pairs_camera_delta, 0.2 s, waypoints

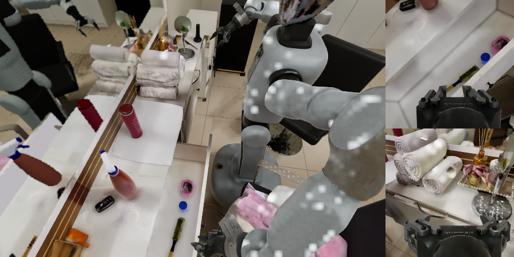R 123 -533 1188, -76 54 37, -25 -77 59, 102. L 12 393 664, -53 36 77, 71 -31 63, 34. Camera 1111, 0 -59 -81

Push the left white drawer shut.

L: position x=+50 y=+31 z=+41 rotation rx=+17.9 ry=-20.8 rz=-14.2 grip=+1
